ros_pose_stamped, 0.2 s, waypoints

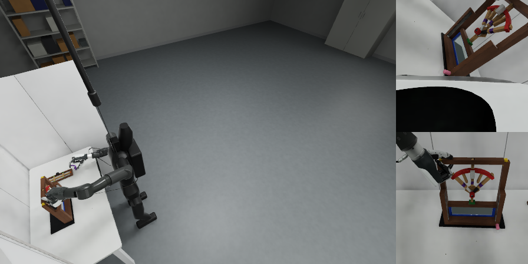R 405 -261 164, 54 80 -26, 67 -21 72, 44, tips -61 120 175, -55 187 167, -41 122 106, -58 127 97, -85 124 93. L 581 90 344, 68 -74 -2, 2 5 -100, 17, tips -6 134 183, -6 171 179, 5 124 115, 24 130 113, 45 130 116. Camera -29 1224 1692, -37 -59 -72, -84 53 0
right_pose: {position: {x: 0.4045, y: -0.2607, z: 0.1640}, orientation: {x: -0.488, y: -0.627, z: -0.606, w: 0.044}}
right_gripper: {position: 0.0443}
right_thumb: {thumb_x: -0.0611, thumb_y: 0.1197, thumb_z: 0.1749}
right_index: {index_x: -0.0552, index_y: 0.1871, index_z: 0.1668}
right_middle: {middle_x: -0.0407, middle_y: 0.1219, middle_z: 0.1057}
right_ring: {ring_x: -0.0585, ring_y: 0.1272, ring_z: 0.0972}
right_little: {little_x: -0.0852, little_y: 0.1238, little_z: 0.0926}
left_pose: {position: {x: 0.5805, y: 0.0900, z: 0.3441}, orientation: {x: -0.245, y: 0.672, z: -0.645, w: 0.267}}
left_gripper: {position: 0.0167}
left_thumb: {thumb_x: -0.0062, thumb_y: 0.1340, thumb_z: 0.1832}
left_index: {index_x: -0.0058, index_y: 0.1711, index_z: 0.1788}
left_middle: {middle_x: 0.0047, middle_y: 0.1237, middle_z: 0.1146}
left_ring: {ring_x: 0.0235, ring_y: 0.1296, ring_z: 0.1127}
left_little: {little_x: 0.0446, little_y: 0.1303, little_z: 0.1165}

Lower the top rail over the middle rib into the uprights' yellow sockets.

right_pose: {position: {x: 0.4045, y: -0.2607, z: 0.1640}, orientation: {x: -0.488, y: -0.627, z: -0.605, w: 0.044}}
right_gripper: {position: 0.0501}
right_thumb: {thumb_x: -0.0610, thumb_y: 0.1200, thumb_z: 0.1749}
right_index: {index_x: -0.0550, index_y: 0.1863, index_z: 0.1668}
left_pose: {position: {x: 0.5805, y: 0.0899, z: 0.3429}, orientation: {x: -0.242, y: 0.675, z: -0.643, w: 0.269}}
left_gripper: {position: 0.0000}
left_thumb: {thumb_x: -0.0062, thumb_y: 0.1333, thumb_z: 0.1835}
left_index: {index_x: -0.0058, index_y: 0.1709, index_z: 0.1788}
